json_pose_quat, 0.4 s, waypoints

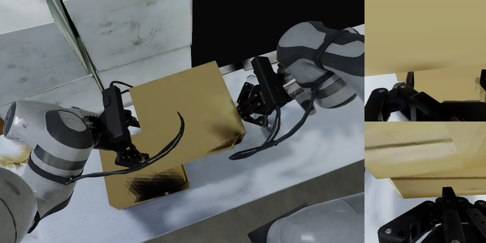R 346 -283 187, 16 66 -73, 98 -21 2, 0. L 390 -47 172, -14 -67 -73, -98 21 0, 88. Camera 68 5 951, 39 -19 -90, -43 -90 0
{"right": {"position": [0.346, -0.283, 0.187], "rotation": [0.223, -0.723, -0.587, -0.289], "gripper": 0.000}, "left": {"position": [0.390, -0.047, 0.172], "rotation": [0.286, 0.582, -0.725, 0.232], "gripper": 0.088}}

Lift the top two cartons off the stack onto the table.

{"right": {"position": [0.350, -0.368, 0.190], "rotation": [0.245, -0.708, -0.592, -0.296]}, "left": {"position": [0.385, -0.177, 0.177], "rotation": [0.298, 0.579, -0.721, 0.237]}}
